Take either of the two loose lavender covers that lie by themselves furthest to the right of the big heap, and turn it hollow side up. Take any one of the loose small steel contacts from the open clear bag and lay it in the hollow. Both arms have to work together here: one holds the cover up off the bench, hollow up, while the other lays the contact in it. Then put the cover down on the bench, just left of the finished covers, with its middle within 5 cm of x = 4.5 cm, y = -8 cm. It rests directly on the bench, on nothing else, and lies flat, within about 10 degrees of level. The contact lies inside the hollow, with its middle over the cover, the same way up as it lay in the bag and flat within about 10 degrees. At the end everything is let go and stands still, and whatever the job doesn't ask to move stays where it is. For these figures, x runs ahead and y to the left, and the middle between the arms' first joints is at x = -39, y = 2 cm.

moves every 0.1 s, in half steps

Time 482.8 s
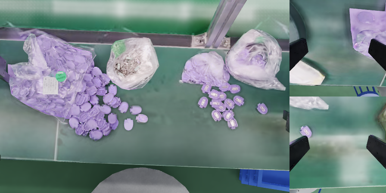C579 R606739286503595532600499495094e617726218 L391739313499600499600501496094e382711259

R487498499500494500500 L510498501501506499500
R472496500500486500500 L525496502503512497500
R442494499501472501500 L547490506506526497500
R417492500503460503500 L565486510510538496500
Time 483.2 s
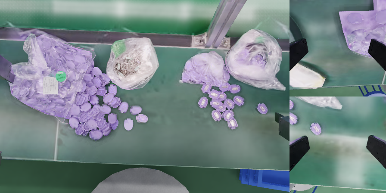C579 R598739286498594533599499511094e616726219 L397737314500600503598500482094e383711259

R401490498503452503500 L578484512511542494500
R394488497503448503500e482494527 L584482512513546496500
R390492499504450504500e480496523 L586482512514546494500
R388496500506452506500 L591484510513544493500
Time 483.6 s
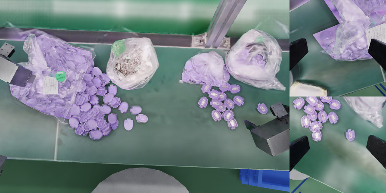C579 R575737285483593532588500547094e612726223 L414733317507599512587500450094e387711261

R385502500509456511500 L596486510511540491500
R384506501511458514500 L598490509510536490500e521494510
R381510499512460517500 L601494509510532490500
R380512500514464520500 L602496507510528490500
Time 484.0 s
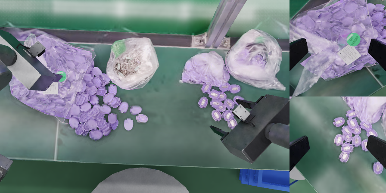C579 R550739286463587532568503573094e605729220 L435731319517597518571500430094e392710262

R383514500514466520500 L605498504508526489500
R381514499513464518500 L606498506508526489500
R384512499513464518500 L603498506507526490500
R388512500512466520500 L602500504507526490500
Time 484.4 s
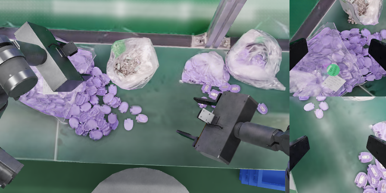C579 R525742286443577527545502589094e599732214 L456730321528594520556500417094e399709263

R405510500510474515500 L586498503507520490500
R422508500510478513500 L569498501504516493500
R448504499506484508500 L548500499501512496500e500490511
R469500500503492506500 L531500500501508496500e490490510
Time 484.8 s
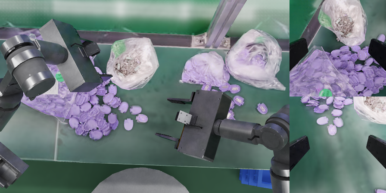C579 R511744286433571522532500595094e595732213 L469730322535592519547501412094e402708264

R484496502 L514500500
R494498500 L507500496
L506500497
R497496500 L506502497
R499496501 L506502497
R497498503 L504502496
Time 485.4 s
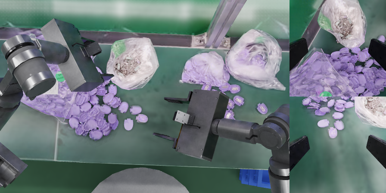C579 R510744286432570522531500595094e594732213 L470730322536591519546501411094e401708264

hold
hold
hold
hold
R493500502499496501460 L509504503499506501460
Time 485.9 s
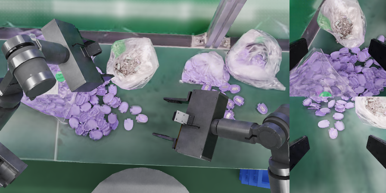C579 R509744286432570521530500595084e594732213 L470730322536592519545501411084e401707265

R486502503500492503460 L516506507499514504460
R473504510502484507460 L531512511494532509460
R461506515502476510472 L545520516492546511460
R452506518500472511489 L554520522493552513472e526414565
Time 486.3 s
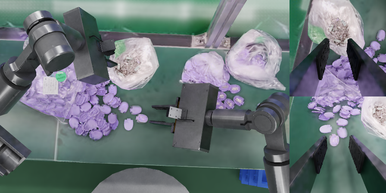C579 R503746288426566511516500599034e592730218 L478734325532595505518499402021e406697273

R449508520499470513500 L558522523492556514488e543398565
R449508520500470514500 L553532526492550514500
R451506519502472513500 L550540523492546511500
R463516515500480508500 L531552517494526506500
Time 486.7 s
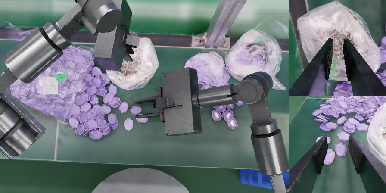C579 R492748292419559495494500600032e587726228 L489743329522597489482493402014e418678282

R476526510500486506500 L514558511499506501500
R487522504500494503500 L503544506e501492504
R496514501 L500526503e493490507
R499506499 L500512503
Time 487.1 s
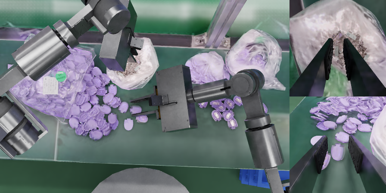C579 R490752293419558492490500599032e585725231 L490751331521597488480492402014e421676283

hold
hold
hold
R500506500 L499504501
R500510500 L499506501
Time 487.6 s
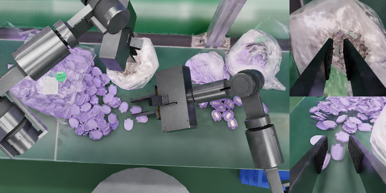C579 R490752293419557492490500599032e585725231 L490752331521597488480492402014e421676283

R499514501 L497510503501496501500
R497520500 L497514503
R500516500 L499512501
R500508500 L499508501500498500500e489496506
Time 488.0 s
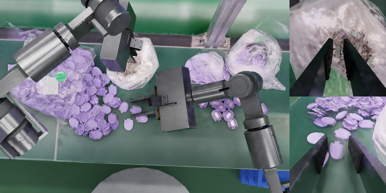C579 R490755293418557492490500599032e585725230 L490754331521597489482493402014e421676282

R500506500 Le489496506
R501504499
hold
hold
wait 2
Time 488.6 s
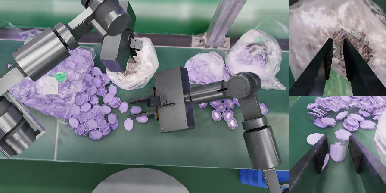C579 R489756293418557492490500599032e585725230 L489755331521597489482493402014e420676283

R500500500499500501487 L500500500500500500486
R500500500499500501487 L500500500500500500486
R500500500500500500495
R500500500500500500495 L500500500500500500495
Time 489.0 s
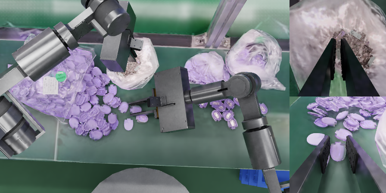C579 R489756293418557491490500599025e585725229 L490755331521597489482493402006e420676283

R500500500500500500495 L500500500500500500495
R500500500500500500505 L500500500500500500495
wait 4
R500484500 L500492500
R500470500 L499486499
R500456500494526503500 L497470494
R501446501489552503500 L497456492
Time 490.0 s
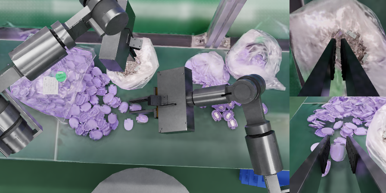C579 R489748293417556501504504600025e584727224 L489750330521597489482493402006e418676283

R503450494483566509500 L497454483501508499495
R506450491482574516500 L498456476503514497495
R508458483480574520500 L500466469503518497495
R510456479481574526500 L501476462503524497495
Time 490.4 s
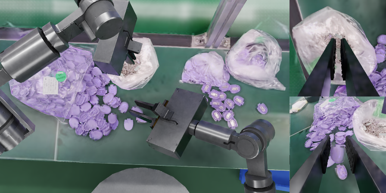C579 R491737291422549539555522581022e576734195 L489741325522597488471495404006e414676284

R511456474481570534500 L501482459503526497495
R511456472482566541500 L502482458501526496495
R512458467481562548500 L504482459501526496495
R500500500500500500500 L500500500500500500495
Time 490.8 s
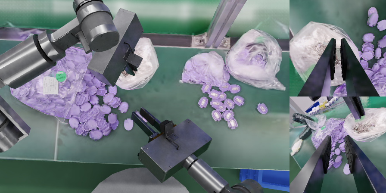C579 R492729286432536564573546551020e559729161 L490738317522597486456497410006e411678284

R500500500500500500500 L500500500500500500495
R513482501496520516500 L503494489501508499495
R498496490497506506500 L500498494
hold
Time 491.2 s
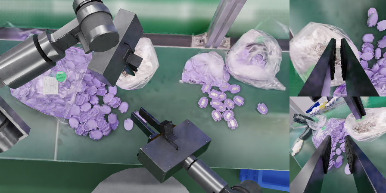C579 R493728286434534567573549547020e558729161 L490737316522596486455497411006e411678284

hold
hold
R500506503501496493514
R497512503501490487513
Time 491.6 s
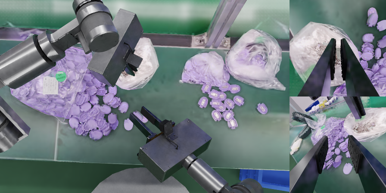C579 R493729287434536566574547549032e560730164 L490737316522596486455497411006e411678284

R497524503504478473500e550528574
R496536504507468459500e564534607
R497540511509464450500
R497542511509462448500
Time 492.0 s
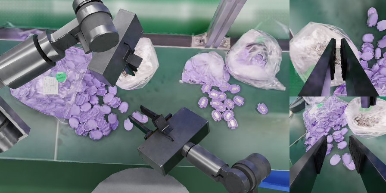C579 R492737287434555551570520568034e569734184 L490737316522596486455497411006e411678284

R496542510508462449500
R497544509506464450500e528490620
R499544507505476466500e529494576
R502544507504486482500
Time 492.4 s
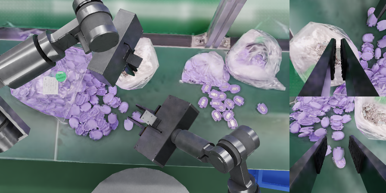C579 R491747289443572540556498583034e574733204 L490737316522596486455497411006e411678284

R500534503501494493500
R501520501
R500510500
hold
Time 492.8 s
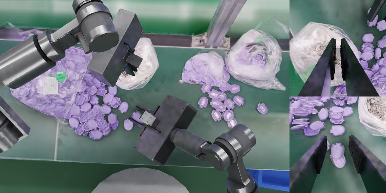C579 R491751289444573540554496584034e575734204 L490737316522596486455497411006e411678284

hold
hold
R501504499
R503510500501502499500
R504518499503504500500
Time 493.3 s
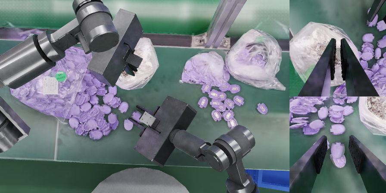C579 R491752289444572541555495583034e575734203 L490737316522596486455497411006e411678284

R506522497503504500500
R504518499
R503510500
R500506500
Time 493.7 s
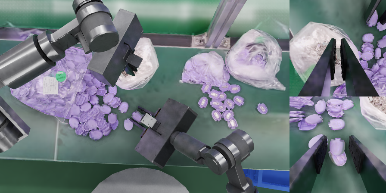C579 R492755289445572542556495583034e576735200 L490737316522596486455497411006e411678284

hold
hold
hold
hold
R500500500500500500485
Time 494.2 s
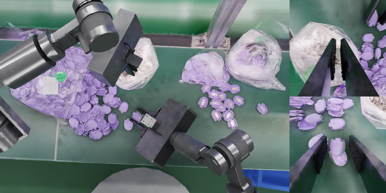C579 R492755289445572542556495583029e577735200 L490737316522596486455497411005e411678284

R501500501500500500485
R500498500500500500495
R500500500500500500495
R500500500500500500495
R500500500500500500505
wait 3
R500484500
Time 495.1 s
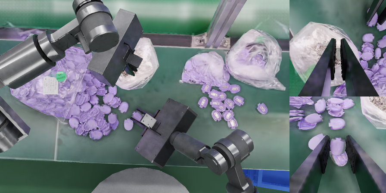C579 R492755289445572542556495583025e576735199 L490737316522596486455497411005e411678284

R500468500
R499452499502516521500
R499438499505534541500
R504440490502540555500
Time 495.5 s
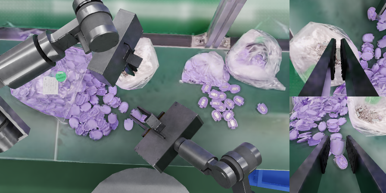C579 R492743289439558553569507572025e575735188 L490737316522596486455497411005e411678284

R505442486499542566500
R508446480495540571500 L501496496500504500495
R511450474492536574500 L501494490500508500495
R511454472487530577500e530484401 L500486480501516499495e504508496
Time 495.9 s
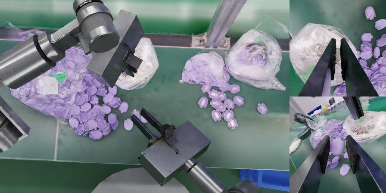C579 R494730285434524571571550550025e578734161 L489736315521597485450498413005e411678284

R514454472484526577500 L501478470501522499495e504508496
R515456473483520578500 L502474466500524497495
R512456476481516582500 L502472463500528497495
R512468481480512584500 L501468465501528499495
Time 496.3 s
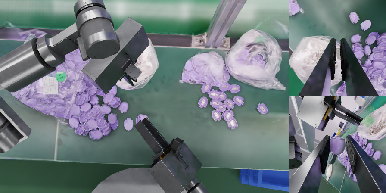C579 R496720279439494579532590531024e596734160 L490731307520596482434499425005e412678284

R511472483480506584500e642514672 L502466466501526499495
R510474493481502588500e558504629 L501462470501526499495
R503474497483498592500e494504581 L501458473501526499495
R493480502483492592500 L500454477500526500495
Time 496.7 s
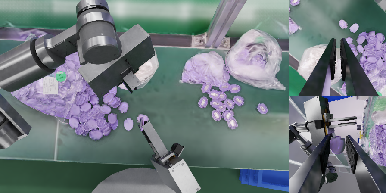C579 R498716278452471583467593514024e609737184 L490722301516596479420500440005e413674285

R487486510483488592500 L500452477500524500495e521478504
R485494516486484586500e424506532 L501452479500524500495e523480503
R482500519487480585500e414506511 L501454479500526500495
R485506519487478582500 L501456479500526500495
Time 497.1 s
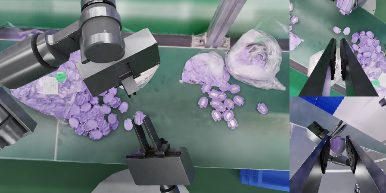C579 R495716282467453582414551495024e594738192 L490712296512596476410500456005e418669286

R485504516490474579500 L501458476500526500495
R489500511492476565500 L503478477500522500495
R492500506495480551500 L503498480500520500495
R496498501498486534500e462498488 L501504487500514500495
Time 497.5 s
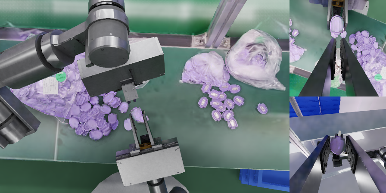C579 R493716284477445580403506477024e581737195 L490708292508596474404500471005e420665287

R499498499500492520500e473500479 L501506493500508500495
R500502500500496508500 L501504496
hold
hold
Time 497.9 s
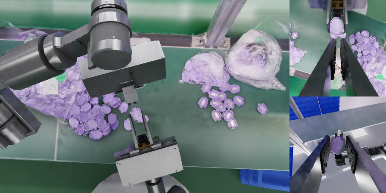C579 R493717284479443579403500474024e579737194 L490709291507596474403500474005e421666286

hold
R500500500500500500508
hold
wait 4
L501502496
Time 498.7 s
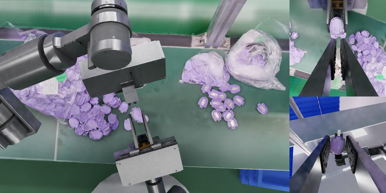C579 R493717284479443579403500474024e579737194 L490709291507596474403500474005e421666286

L504502490500498500496
L508504477500494500496
L511506469500494500496
L514508463499494499496
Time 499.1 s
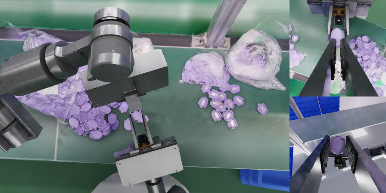C579 R493717284479443579403500474024e579737194 L492710286508596474404500470005e421669285

L514508460499492499496
L510514473
L507520484
L503516491
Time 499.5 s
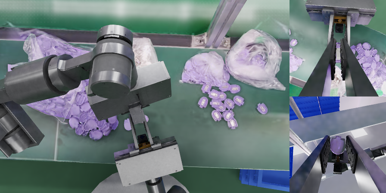C579 R493717284479443579403500474024e579737194 L494713280509596474405500468005e422673283

L500510497
L500506500
L500504500
hold
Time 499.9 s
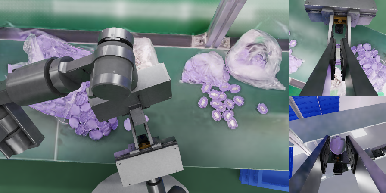C579 R493717284478443580403500474024e579737193 L494714280509596474405500468005e422674283

hold
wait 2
L500500500501498499514
L500498500
R500500500500500500508 L500488500500500500496
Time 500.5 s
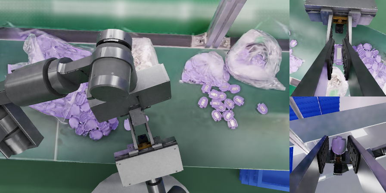C579 R493717284478443580403500474027e579737193 L494714280510596475405501468007e422674283

R500500500500500500508 L501476501
R500500500500500500495 L500482500
R500500500500500500495 L500494500500500500507
R501500499500500500495 L500500500500500500507
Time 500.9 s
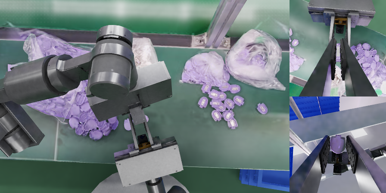C579 R493717284478443580403500474025e579737193 L494711280510596474405501467005e422672284

R500500500500500500495
R500500500500500500495
R500500500500500500508
L500498500500488500538
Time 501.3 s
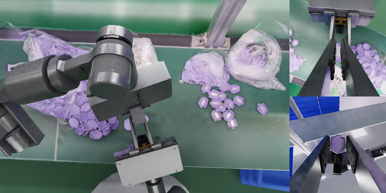C579 R493717284478443579403500474025e579737193 L495711280510596475406501466016e422673283

L500496500500478500538
L500496503499456496517
L501496504497432494500
L500496506497422494500
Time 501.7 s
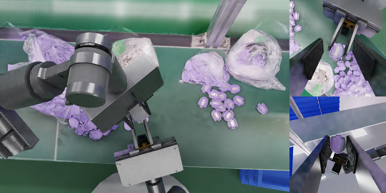C579 R493717284478443579403500474025e579737193 L495710281522595480428502431044e417679282

L500496506497416494500
L500498506497414494500
L500500506497416494500
L502502507499418496500
